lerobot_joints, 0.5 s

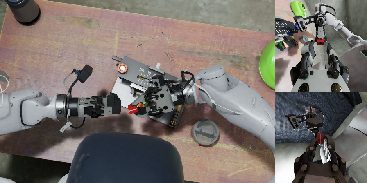R joints -14 -46 -11 -89 100 35 55, 286 9 293, -40 91 -10, -81 -40 -43, 20. L joints 20 -24 21 -111 -21 -43 2, 282 60 298, 16 -99 -2, -42 -8 90, 37. Camera 181 -15 1303, 15 2 -99, 15 -99 0
{"right_j1.pos": -14.1, "right_j2.pos": -46.4, "right_j3.pos": -11.0, "right_j4.pos": -89.3, "right_j5.pos": 99.5, "right_j6.pos": 34.7, "right_j7.pos": 55.3, "right_grip.pos": 17, "left_j1.pos": 20.4, "left_j2.pos": -24.4, "left_j3.pos": 20.8, "left_j4.pos": -111.5, "left_j5.pos": -21.1, "left_j6.pos": -43.0, "left_j7.pos": 1.8, "left_grip.pos": 30}

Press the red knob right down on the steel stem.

{"right_j1.pos": -13.0, "right_j2.pos": -46.8, "right_j3.pos": -11.1, "right_j4.pos": -88.8, "right_j5.pos": 97.9, "right_j6.pos": 35.8, "right_j7.pos": 55.0, "right_grip.pos": 0, "left_j1.pos": 23.3, "left_j2.pos": -23.0, "left_j3.pos": 17.6, "left_j4.pos": -111.5, "left_j5.pos": -21.0, "left_j6.pos": -43.1, "left_j7.pos": -0.1, "left_grip.pos": 29}
